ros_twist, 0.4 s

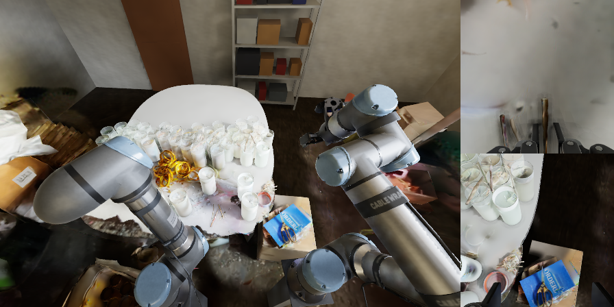R 376 -329 419, 45 1 -89, 2 -100 0, 88. L 443 561 15, 0 -1 -100, -98 -18 0, 18. Camera -109 21 925, 68 -3 -73, -7 -100 -2

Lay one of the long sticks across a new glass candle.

right_twist: {linear: {x: 0.000, y: 0.000, z: 0.000}, angular: {x: 0.00, y: 0.00, z: 0.00}}
right_gripper: {position: 0.088}
left_twist: {linear: {x: -0.001, y: -0.001, z: -0.002}, angular: {x: 0.00, y: 0.00, z: 0.00}}
left_gripper: {position: 0.000}
